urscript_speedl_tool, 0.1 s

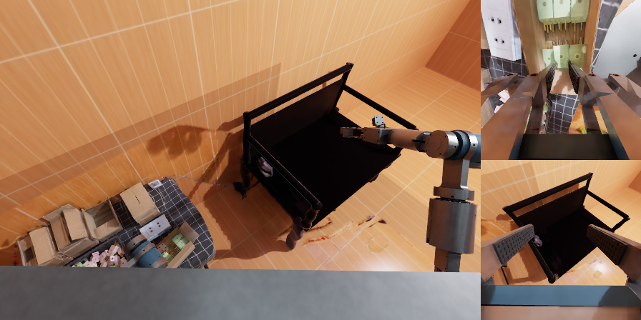R 407 581 580, 0 65 76, 100 1 -1, 93. L -321 973 235, -12 99 12, 74 17 -65, 27. Base. Camera 1048, 0 79 61, 100 0 0

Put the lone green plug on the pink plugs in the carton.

speedl(in_tool([0.000, 0.000, 0.000, 0.00, 0.00, 0.00]), a=5) # right
rq_move(2) # right
speedl(in_tool([0.000, 0.000, 0.000, 0.00, 0.00, 0.00]), a=5) # left
rq_move(156) # left
set_base([0.000, 0.000, 0.00])
